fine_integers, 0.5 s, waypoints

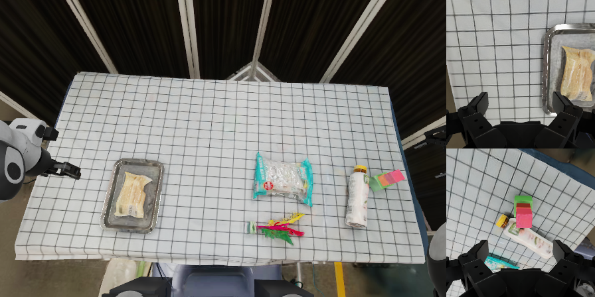R 447 -606 229, -9 24 -97, -92 -38 0, 85. L 386 443 182, 0 0 -100, -6 -100 0, 85. Camera 210 -6 865, 37 -2 -93, 2 -100 3
44722,-60640,22908,-24746,16531,3207,8483,38568,44336,18167,31384,-953,-58,8481

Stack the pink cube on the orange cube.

44162,-60146,23229,-24730,16553,3266,8500,38548,44339,18185,31385,-958,-61,8500
